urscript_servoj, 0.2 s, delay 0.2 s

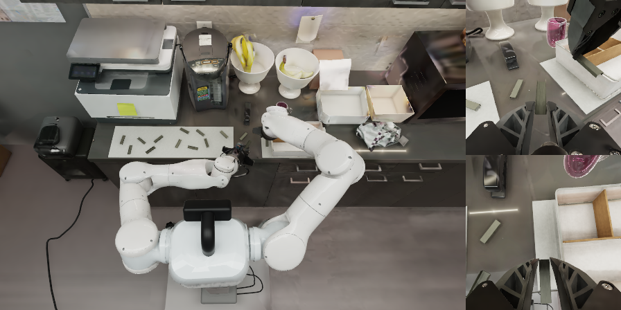R joints 42 -53 -59 -95 164 29 -37, 521 -240 93, 35 -3 -94, -8 -100 0, 12. L joints 22 -71 -1 -106 -94 17 60, 468 -136 78, 73 -43 -54, -51 -86 -1, 14. Camera -158 -44 1167, 48 -3 -88, -3 -100 2
servoj([0.7329, -0.9273, -1.0278, -1.6618, 2.8608, 0.5087, -0.6471]) # right
rq_move(221) # right
servoj([0.3897, -1.2313, -0.0089, -1.8575, -1.6422, 0.2983, 1.0535]) # left
rq_move(215) # left

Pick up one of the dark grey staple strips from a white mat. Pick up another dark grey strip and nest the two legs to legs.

servoj([0.6850, -0.9056, -0.9831, -1.5504, 3.0685, 0.4823, -0.8384]) # right
rq_move(230) # right
servoj([0.4079, -1.4588, -0.0166, -1.6821, -1.6477, 0.2618, 1.1578]) # left
rq_move(230) # left
